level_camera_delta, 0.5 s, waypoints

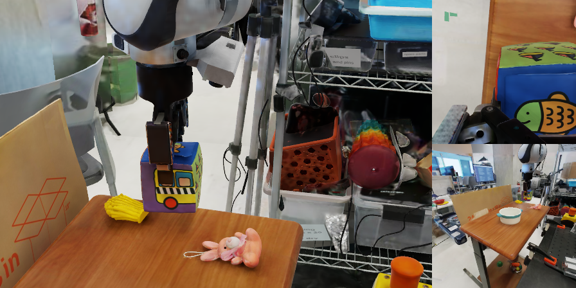R -65 408 770, 3 100 -1, -12 0 -99, 72. Camera 502, 0 43 90, 100 0 0

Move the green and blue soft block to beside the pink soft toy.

R512526504501495503459
